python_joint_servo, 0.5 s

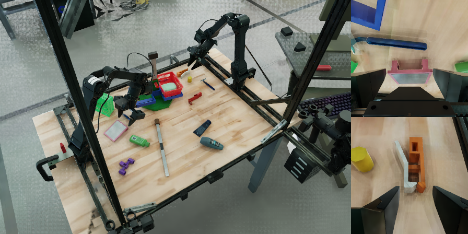R joints -85 102 50 -34 -45 -84, 279 -318 37, 0 71 -70, 100 0 1, 35. L joints 19 122 84 -83 -3 -176, 93 209 41, -11 49 -86, -97 -23 -1, 77. Camera -791 462 1036, 57 -36 -74, -53 -85 0
right.servo_j([-1.492, 1.784, 0.874, -0.587, -0.782, -1.474])
right.gripper.move(0.035)
left.servo_j([0.327, 2.133, 1.460, -1.448, -0.057, -3.066])
left.gripper.move(0.077)

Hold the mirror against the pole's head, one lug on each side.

left.servo_j([0.327, 2.165, 1.417, -1.375, -0.052, -3.073])
